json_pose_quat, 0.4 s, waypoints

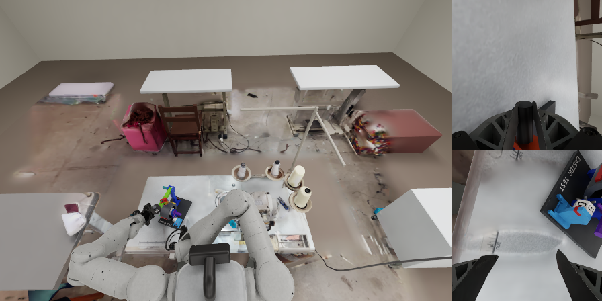R 272 183 99, 46 24 -86, 85 17 50, 62. L 489 396 37, 73 -31 -61, 57 -22 79, 16. Camera -71 -56 1216, 66 -2 -75, -5 -100 -2
{"right": {"position": [0.272, 0.183, 0.099], "rotation": [0.111, 0.597, 0.756, 0.244], "gripper": 0.062}, "left": {"position": [0.489, 0.396, 0.037], "rotation": [0.370, 0.743, 0.503, 0.241], "gripper": 0.016}}

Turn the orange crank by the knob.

{"left": {"position": [0.521, 0.385, 0.071], "rotation": [0.372, 0.740, 0.505, 0.244], "gripper": 0.004}}
